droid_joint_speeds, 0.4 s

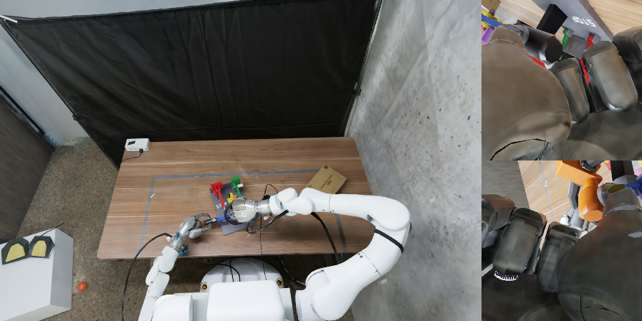R joints 78 -57 -145 -135 -64 10 -12, 417 5 280, 70 21 -69, 22 -97 -7, 22, tips -40 -149 230, -39 -181 233, -13 -144 130, 6 -146 130, 25 -150 123. L joints 82 28 -2 -101 12 -25 -11, 435 155 91, 22 -87 -45, 97 23 3, 21, tips -34 147 234, -35 177 234, -12 143 138, 9 144 134, 28 149 125. Camera -86 2 1391, 56 -1 -83, -4 -100 -2

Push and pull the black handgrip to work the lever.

[0.00, 0.00, 0.00, 0.00, 0.00, 0.00, 0.00, 1.00, 0.000, 0.000, 0.000, 0.000, 0.000, 0.000, 0.000, 0.000, 0.000, 0.000, 0.000, 0.000, 0.000, 0.000, 0.000, 0.21, -0.13, -0.02, -0.24, 0.14, 0.19, 0.17, 1.00, 0.000, 0.000, 0.000, 0.000, 0.000, 0.000, 0.000, 0.000, 0.000, 0.000, 0.000, 0.000, 0.000, 0.000, 0.000]
